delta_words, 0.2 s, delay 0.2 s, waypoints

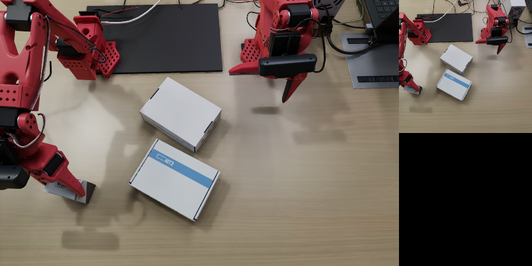R -242 463 73, -3 93 -38, -96 9 28, 58. L 155 469 248, 4 91 -40, 100 -5 0, 116. Camera 514, 1 94 34, 100 -1 0

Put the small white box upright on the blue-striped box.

R right 31 up 41 away 2 tipaway 1 ccw 6 close 5
